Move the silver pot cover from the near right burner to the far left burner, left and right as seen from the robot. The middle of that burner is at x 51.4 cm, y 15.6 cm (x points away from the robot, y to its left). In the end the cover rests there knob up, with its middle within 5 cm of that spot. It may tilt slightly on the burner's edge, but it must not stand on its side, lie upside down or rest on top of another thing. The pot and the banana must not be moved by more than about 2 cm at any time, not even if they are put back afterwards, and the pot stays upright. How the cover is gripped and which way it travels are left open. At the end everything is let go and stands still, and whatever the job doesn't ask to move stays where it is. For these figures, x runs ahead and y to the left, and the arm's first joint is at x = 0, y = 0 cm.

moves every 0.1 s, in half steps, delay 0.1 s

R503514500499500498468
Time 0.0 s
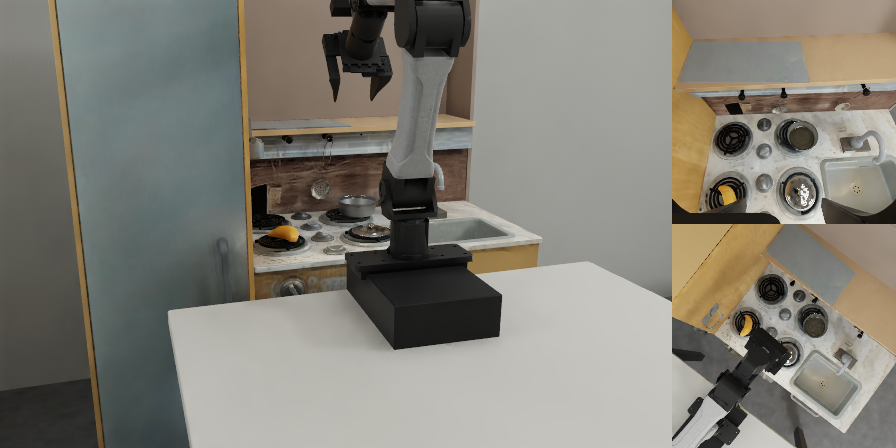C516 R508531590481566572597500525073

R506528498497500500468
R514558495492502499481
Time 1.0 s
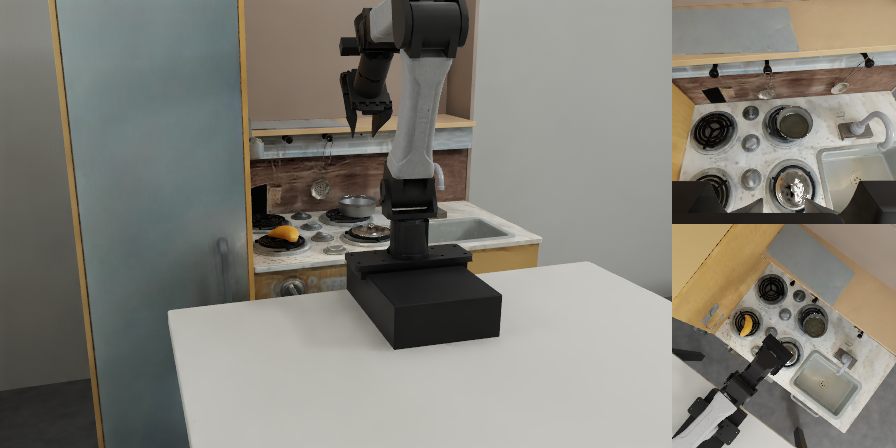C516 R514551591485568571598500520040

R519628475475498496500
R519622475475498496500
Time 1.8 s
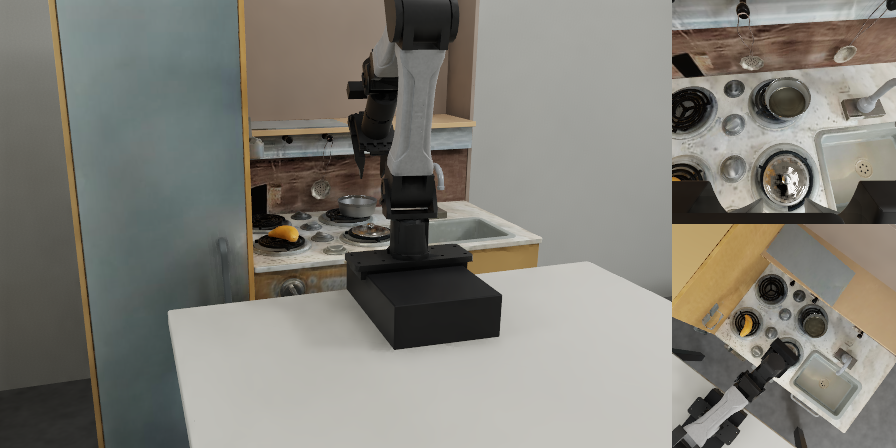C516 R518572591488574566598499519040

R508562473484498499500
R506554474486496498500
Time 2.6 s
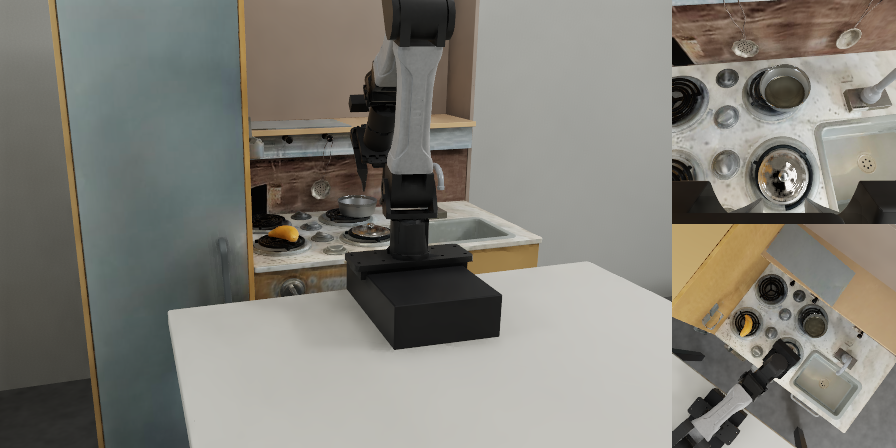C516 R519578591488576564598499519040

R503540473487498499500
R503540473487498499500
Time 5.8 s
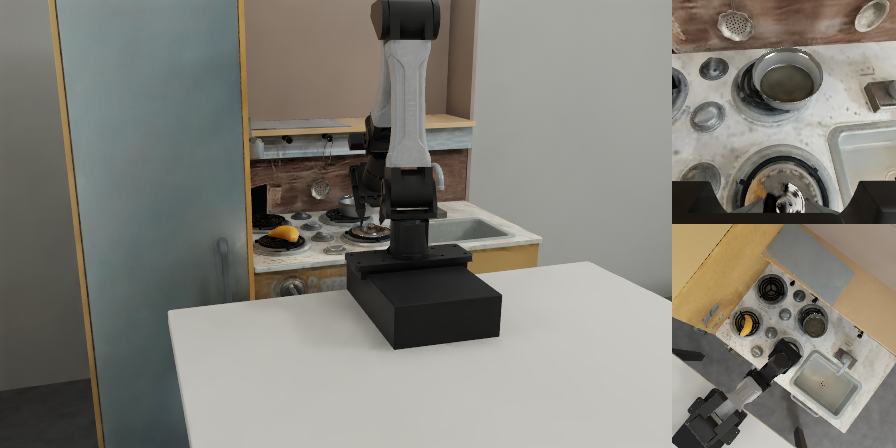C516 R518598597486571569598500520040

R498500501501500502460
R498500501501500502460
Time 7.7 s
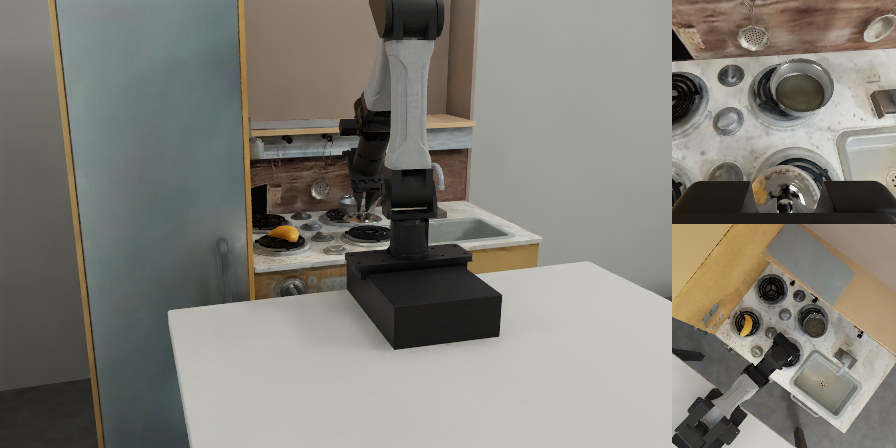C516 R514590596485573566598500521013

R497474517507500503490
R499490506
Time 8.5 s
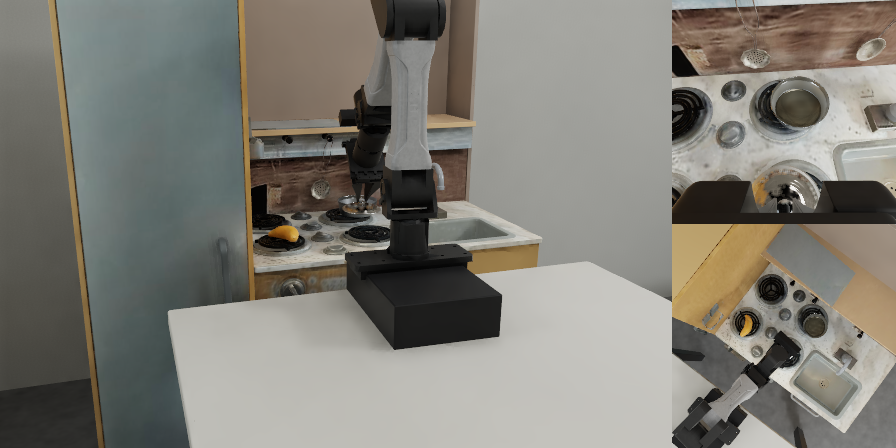C516 R513586599485571569598500521013

R446494514502494499490
R428496519500492500490
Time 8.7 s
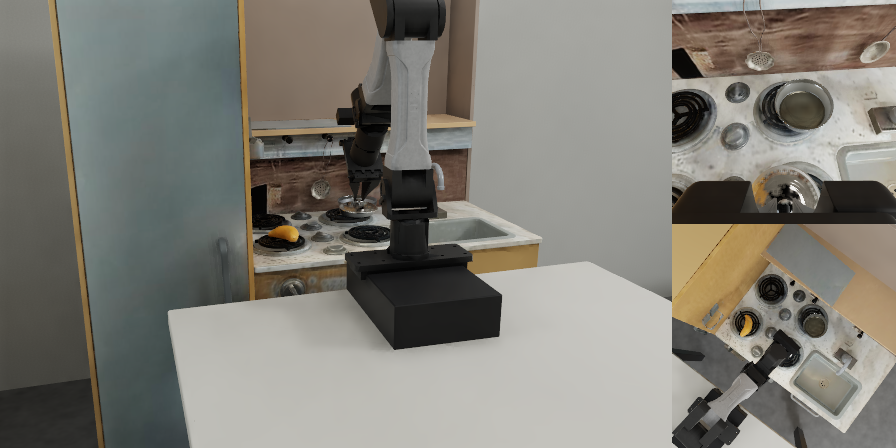C516 R510585599483570570597501523013

R442506514
R445518512493498497490
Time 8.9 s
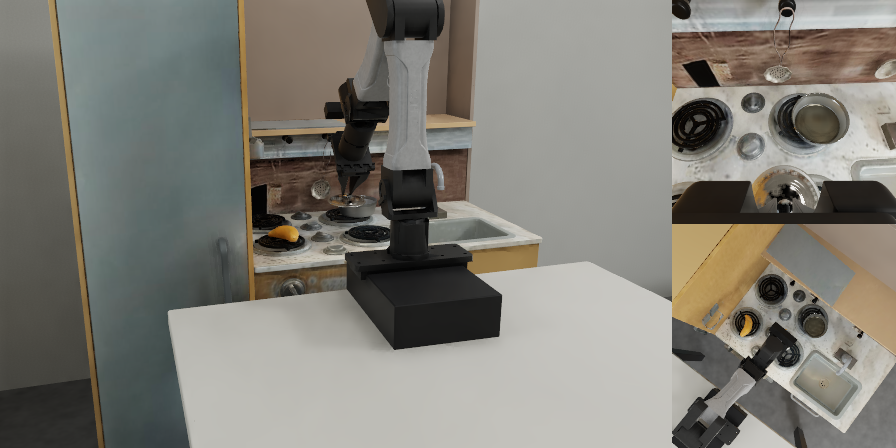C516 R504582602480568571596501526013

R440524513492498496490
R429522518495496496490
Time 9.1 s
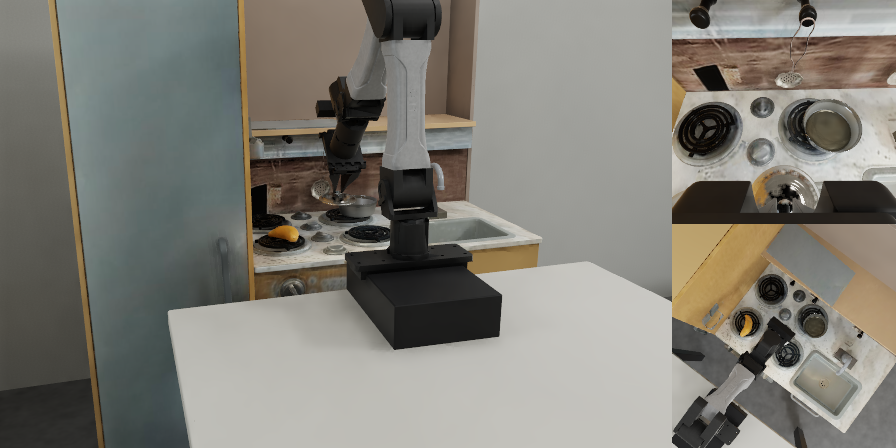C516 R499582603479568570596501528013

R426520523496496498490
R427524525495496496490
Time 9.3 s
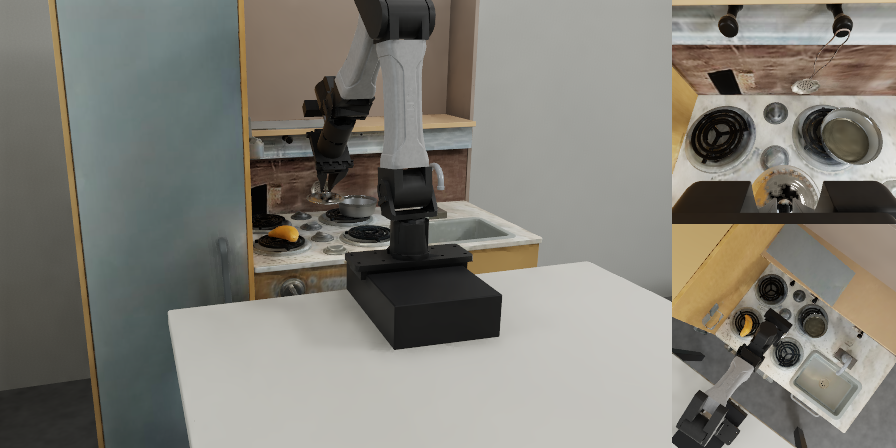C516 R492581605477568570595501530013

R428526524495496496490
R427530525495496496490
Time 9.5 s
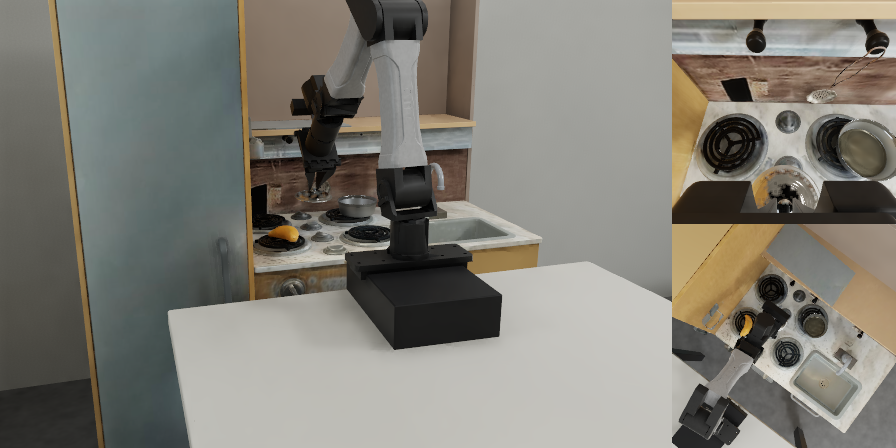C516 R485581607476568569595501532013

R428532526494496495490
R431536527494496495490
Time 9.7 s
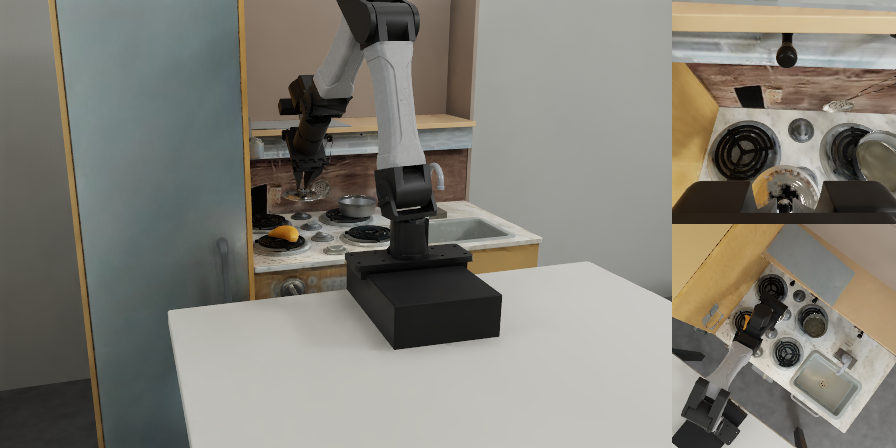C516 R479581610474568569594501534013

R432540528495496496490
R431546531495494496490
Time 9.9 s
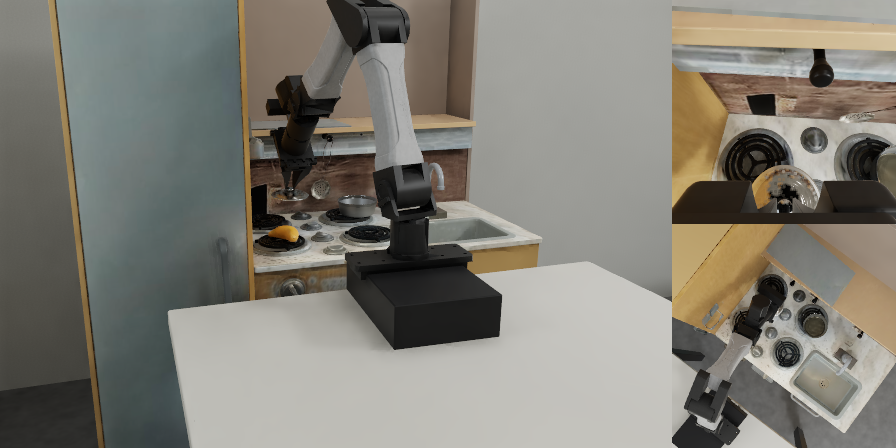C516 R472582613473568568593501536013

R447548522494496495490
R455558519494498495490
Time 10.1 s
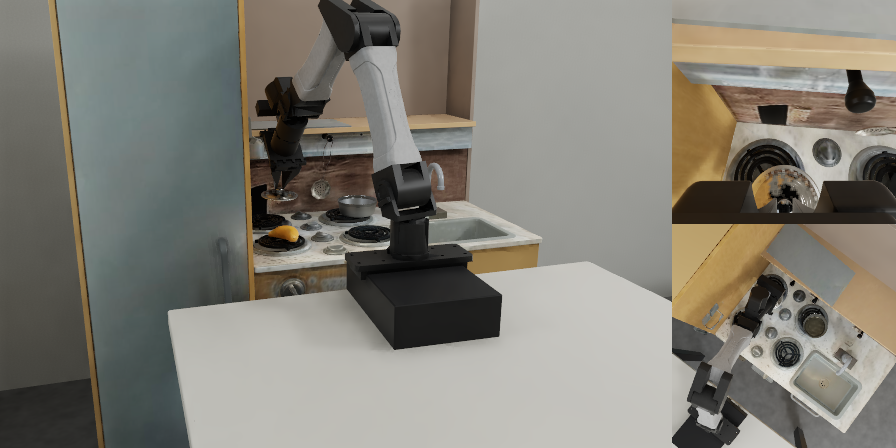C516 R466583616472568568593501538013

R459568519494500495490
R470576516494502495490
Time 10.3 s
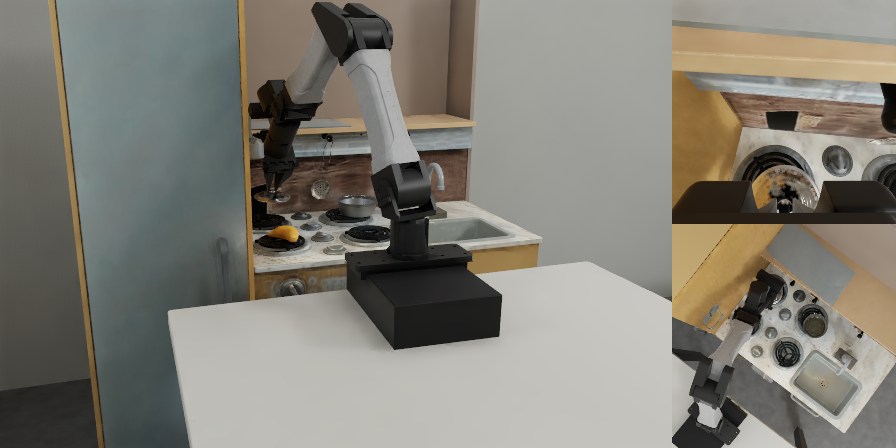C516 R462585618471568567592501539013

R481582508494502495490
R492570503
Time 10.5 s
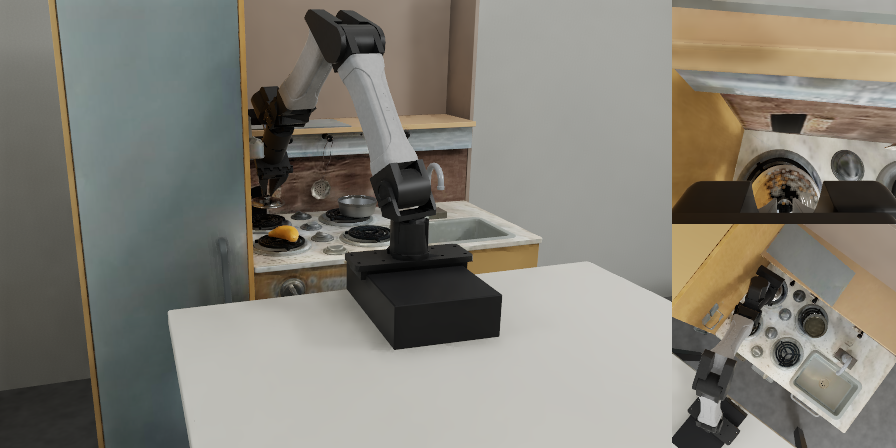C516 R460589620472569566592501539013

R497558500
R497542500
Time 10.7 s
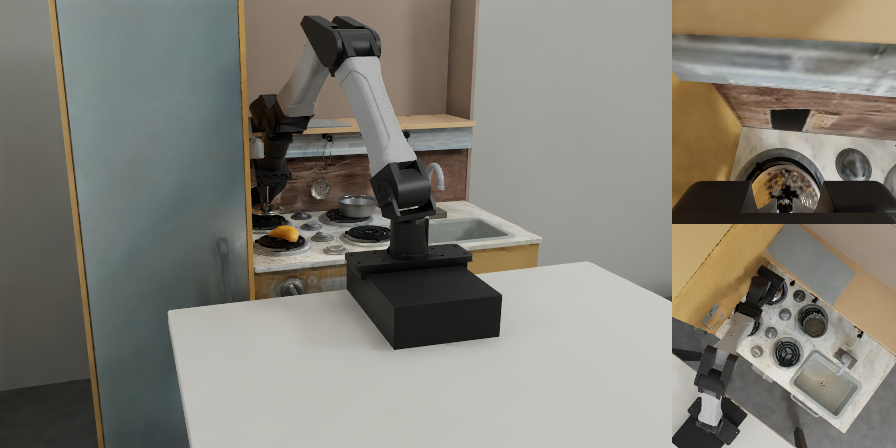C516 R459592620472570566592501538013

R498536497
R499536496498500497521
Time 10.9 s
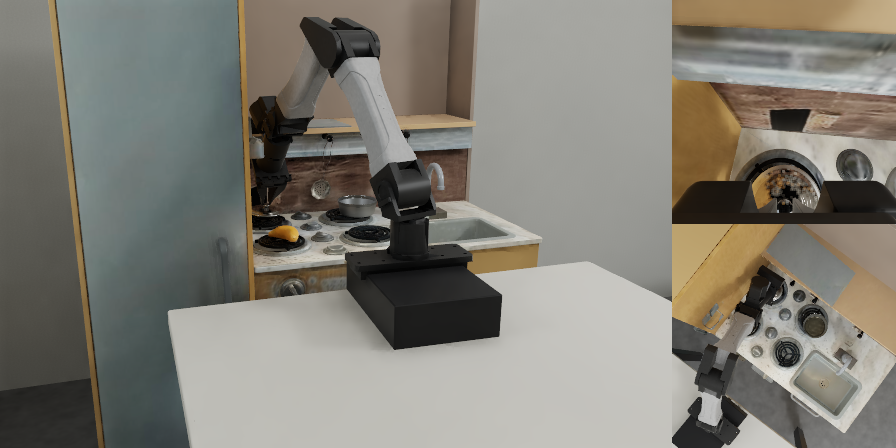C516 R459593620472569566593501538013

R499536496498500497521
R500538493497500495519
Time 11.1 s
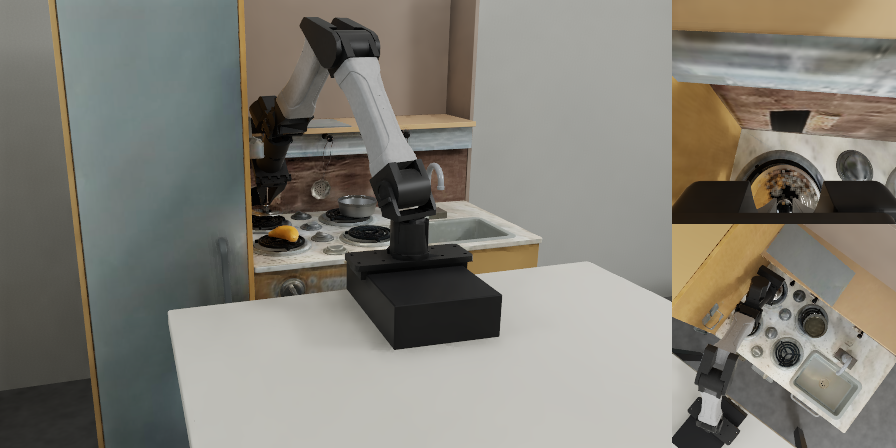C516 R459593621472569567593501538024

R501540492494500495500
R501534492495498496500
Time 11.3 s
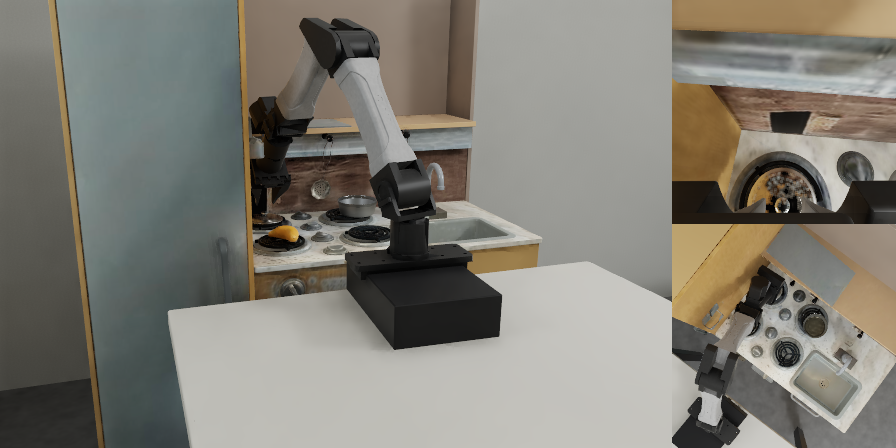C516 R459594621472569567593501538034

R502520496
R500506500
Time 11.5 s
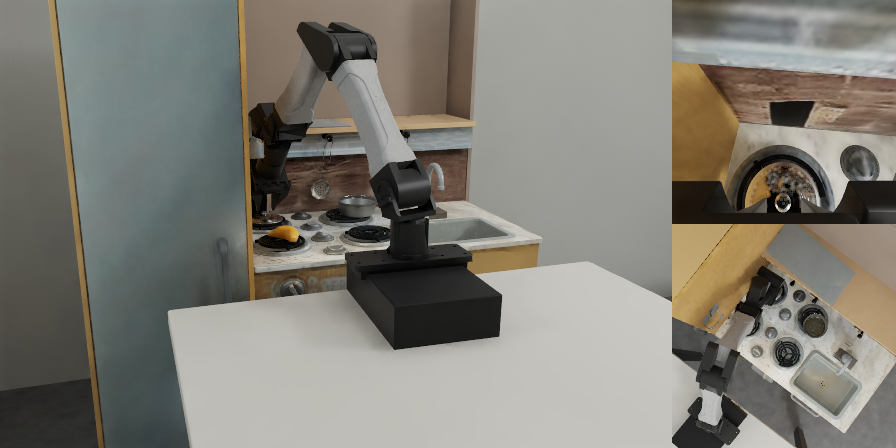C516 R459597620473570566593500538033

hold
R502488496507500503500
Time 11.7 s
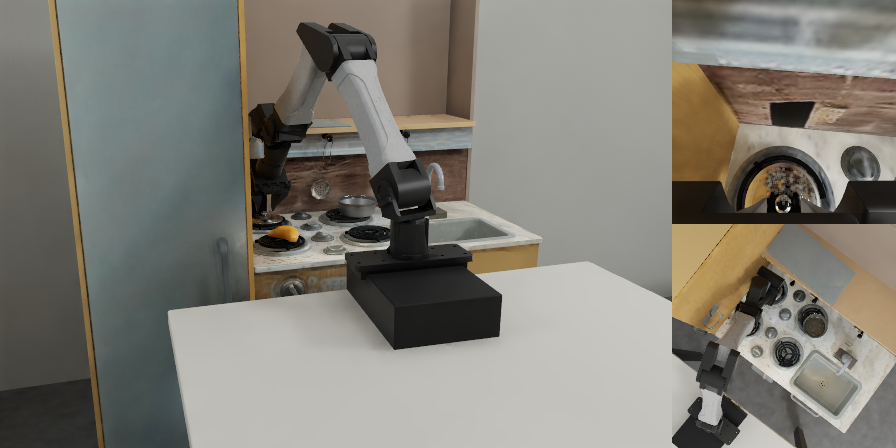C516 R459597620473570566593500538033

R502474496513500505500
R516448474515500504500
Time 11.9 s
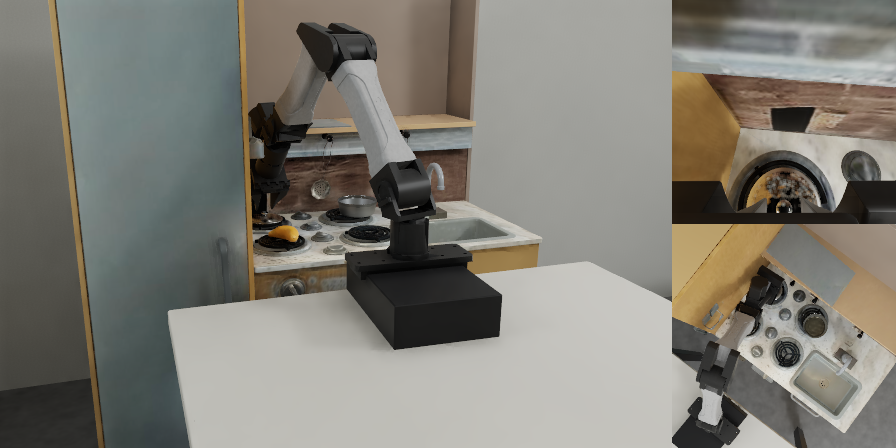C516 R458596621472568568593501538033

R529418455515500504500
R536384443516500506500
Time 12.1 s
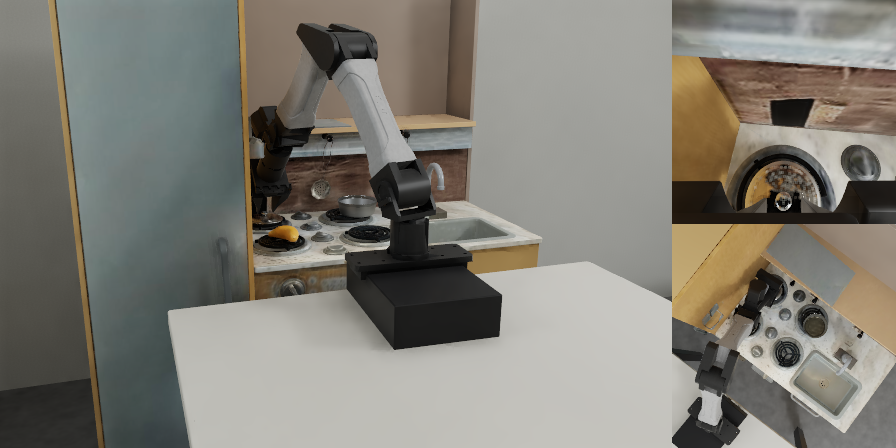C516 R460597618472567568593500538033

R538368439516500506500
R536400443510500503500
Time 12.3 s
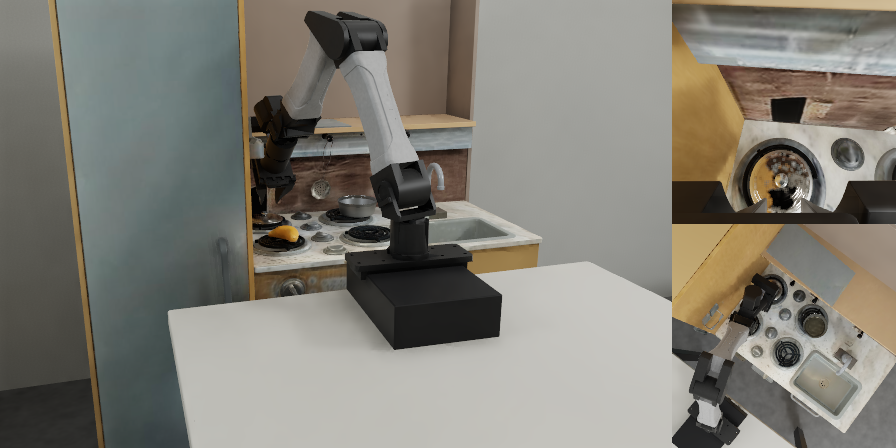C516 R462588614471564571593501538033

R533438450
R525476466
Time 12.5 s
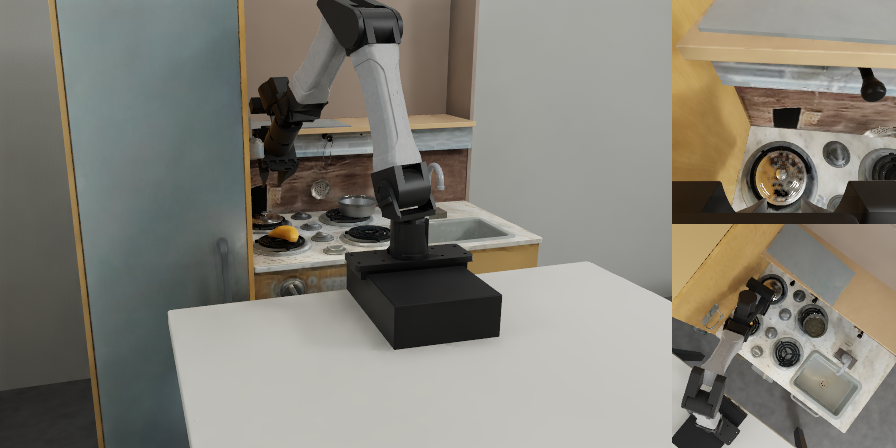C516 R464579610469561573592501538033

R519492475
R513492484
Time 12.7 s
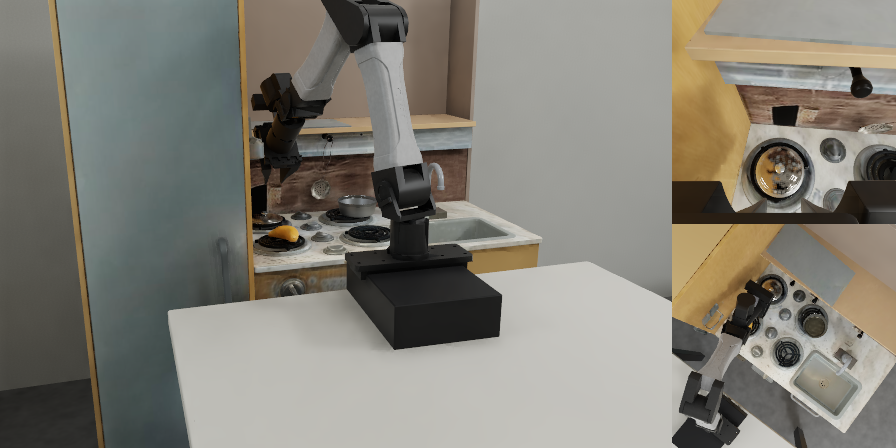C516 R465578609470561573593501538033

R511488485
R511488485
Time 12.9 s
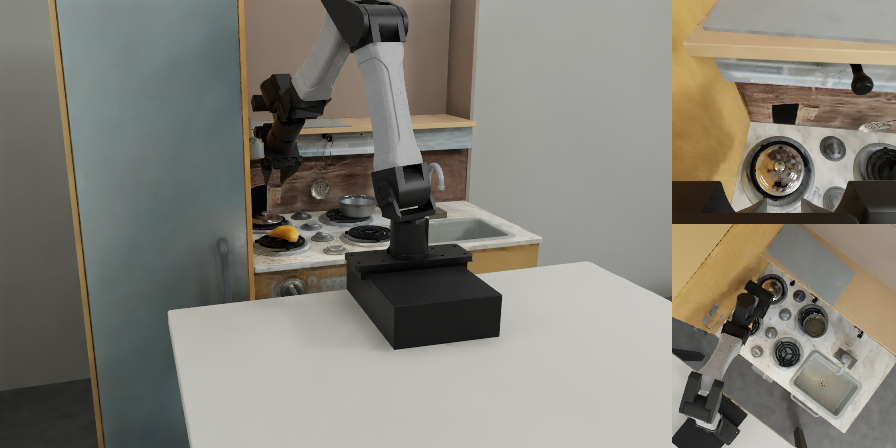C516 R465578608470562573593501538033

R511488485
R506486491
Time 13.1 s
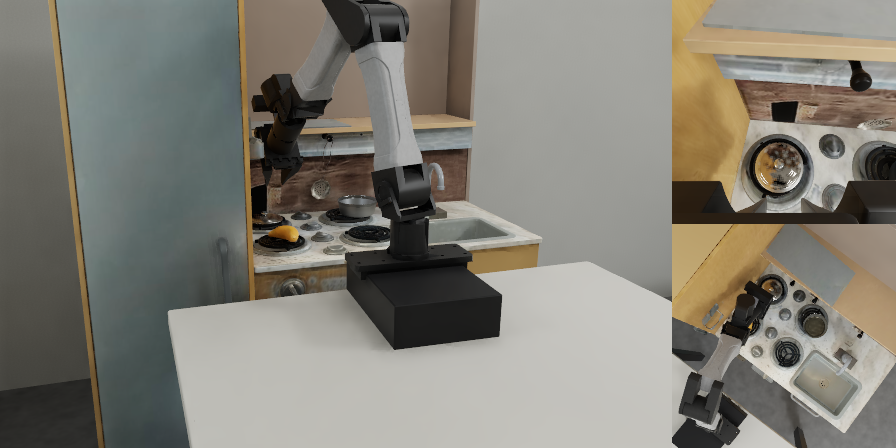C516 R466578607470562572593500538033

R504490495
R503496498
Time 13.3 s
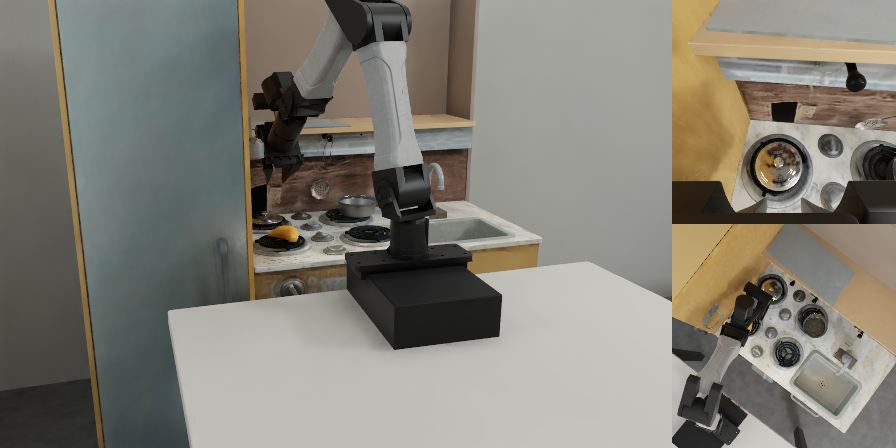C516 R466577607470561573593500538033

R503502498
hold
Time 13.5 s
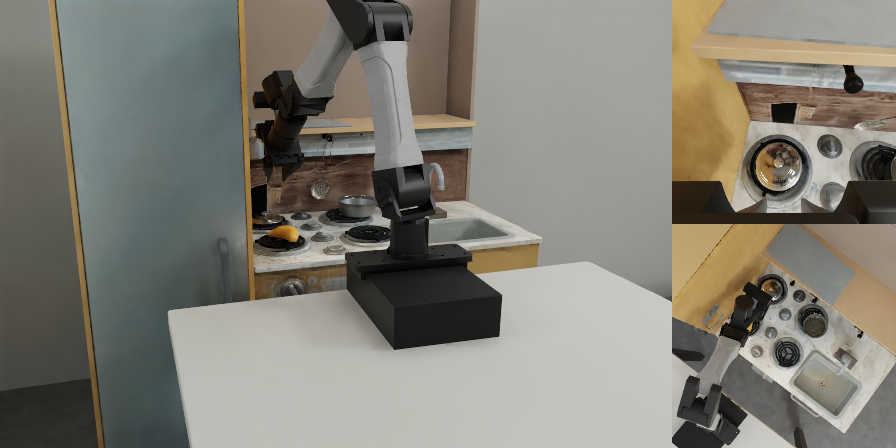C516 R466577607470561573593500538033

hold
hold
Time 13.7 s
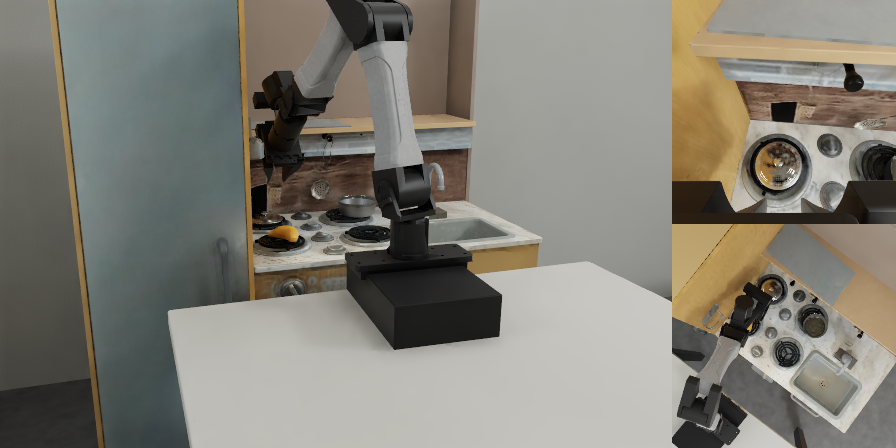C516 R467577606470561573593500538033

hold
hold
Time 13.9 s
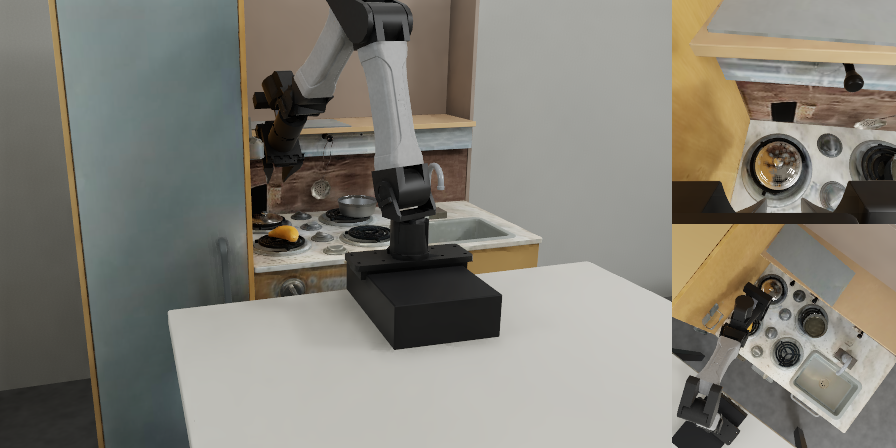C516 R467577606470561573593500538033

hold
hold
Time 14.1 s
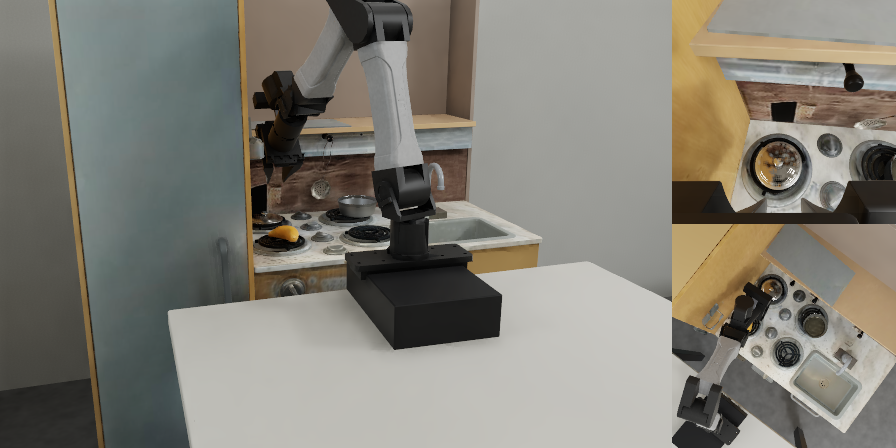C516 R467577606470561573593500538033

hold
hold
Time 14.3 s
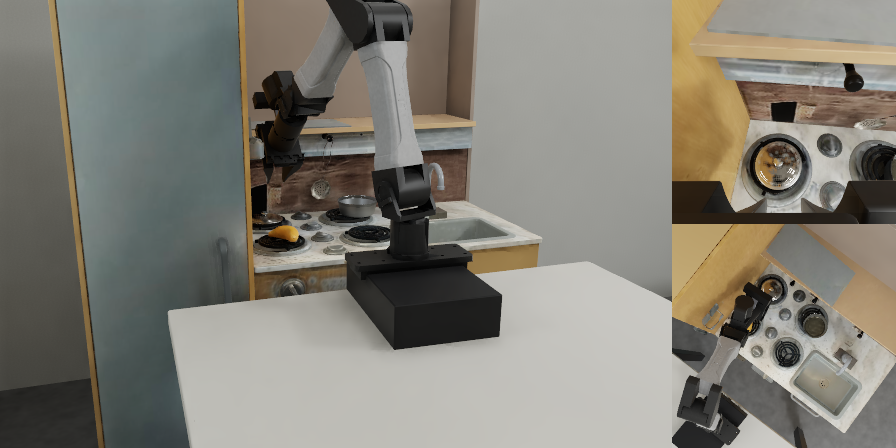C516 R467577606470561573593500538033

hold
hold
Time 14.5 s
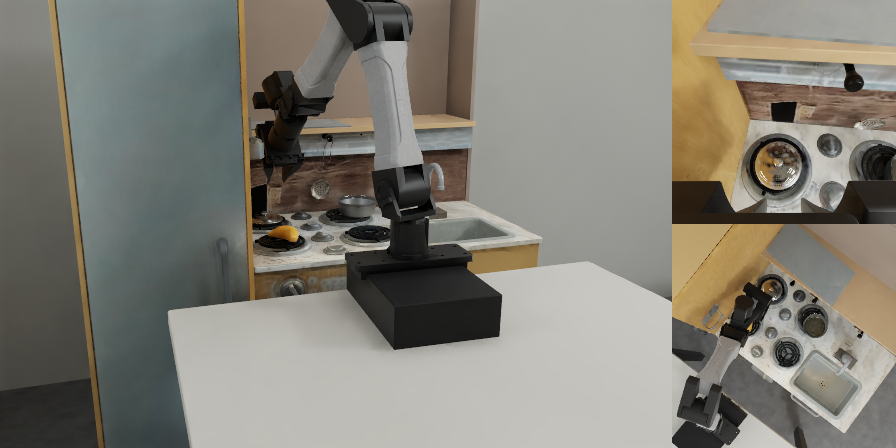C516 R467577606470561573593500538033

hold
hold
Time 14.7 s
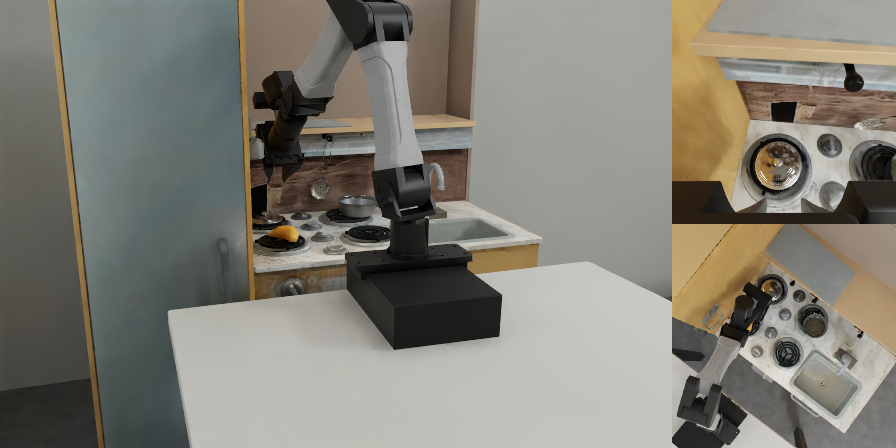C516 R467577606470561573593500538033

done
